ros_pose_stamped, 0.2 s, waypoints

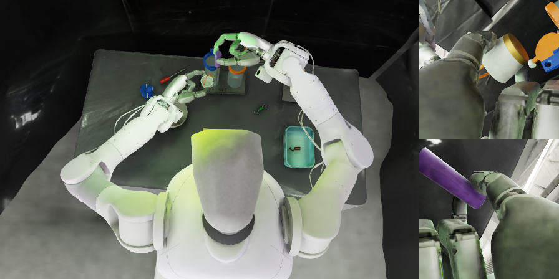R 485 36 440, -33 91 -27, -94 -34 -1, 16, tips -44 -82 196, -43 -106 196, -25 -78 96, -5 -81 91, 14 -87 81. L 504 70 215, 20 -95 -23, 98 21 -2, 38, tips -48 72 197, -48 120 198, -26 76 99, -5 79 94, 13 84 83. Camera -35 50 1285, 29 0 -96, 4 -100 1
right_pose: {position: {x: 0.4847, y: 0.0358, z: 0.4399}, orientation: {x: -0.654, y: 0.455, z: 0.493, w: 0.349}}
right_gripper: {position: 0.0161}
right_thumb: {thumb_x: -0.0438, thumb_y: -0.0818, thumb_z: 0.1962}
right_index: {index_x: -0.0427, index_y: -0.1057, index_z: 0.1959}
right_middle: {middle_x: -0.0248, middle_y: -0.0778, middle_z: 0.0964}
right_ring: {ring_x: -0.0047, ring_y: -0.0805, ring_z: 0.0906}
right_little: {little_x: 0.0136, little_y: -0.0870, little_z: 0.0815}
left_pose: {position: {x: 0.5038, y: 0.0704, z: 0.2152}, orientation: {x: 0.488, y: 0.614, z: -0.397, w: 0.477}}
left_gripper: {position: 0.0381}
left_thumb: {thumb_x: -0.0483, thumb_y: 0.0722, thumb_z: 0.1970}
left_index: {index_x: -0.0484, index_y: 0.1203, index_z: 0.1977}
left_middle: {middle_x: -0.0263, middle_y: 0.0764, middle_z: 0.0987}
left_ring: {ring_x: -0.0052, ring_y: 0.0790, ring_z: 0.0938}
left_little: {little_x: 0.0133, little_y: 0.0845, little_z: 0.0833}

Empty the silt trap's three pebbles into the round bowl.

right_pose: {position: {x: 0.4845, y: 0.0360, z: 0.4398}, orientation: {x: -0.654, y: 0.455, z: 0.493, w: 0.349}}
right_gripper: {position: 0.0000}
right_thumb: {thumb_x: -0.0440, thumb_y: -0.0815, thumb_z: 0.1963}
right_index: {index_x: -0.0427, index_y: -0.1059, index_z: 0.1960}
left_pose: {position: {x: 0.5037, y: 0.0703, z: 0.2153}, orientation: {x: 0.487, y: 0.615, z: -0.399, w: 0.476}}
left_gripper: {position: 0.0000}
left_thumb: {thumb_x: -0.0484, thumb_y: 0.0719, thumb_z: 0.1970}
left_index: {index_x: -0.0484, index_y: 0.1202, index_z: 0.1977}
